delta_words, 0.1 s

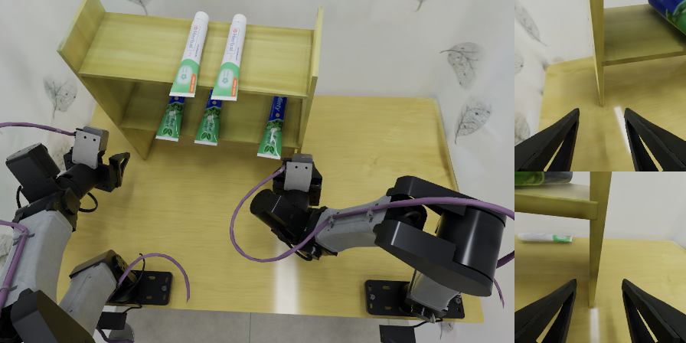R 85 684 315, 16 30 94, 99 -10 -14, 55. L -341 639 329, 22 55 80, 96 3 -29, 55. Camera 779, -2 91 40, 100 2 0

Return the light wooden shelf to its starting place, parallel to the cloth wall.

R left 5 up 12 away 24 tipaway 2 ccw 1 tipleft 4 open 1 L right 8 up 8 away 3 tipaway 1 cw 2 open 1
